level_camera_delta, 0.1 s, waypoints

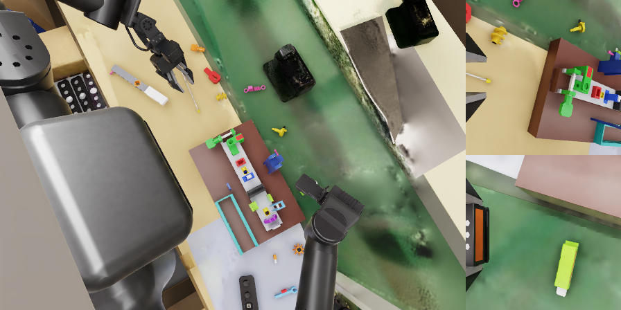R 308 907 -34, 19 97 -18, 65 2 76, 64. L -151 822 374, 42 79 -44, -72 0 -69, 33. Camera 973, 0 98 18, 100 0 0

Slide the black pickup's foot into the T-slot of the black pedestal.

R499401499502500498487 L500500499500500500499
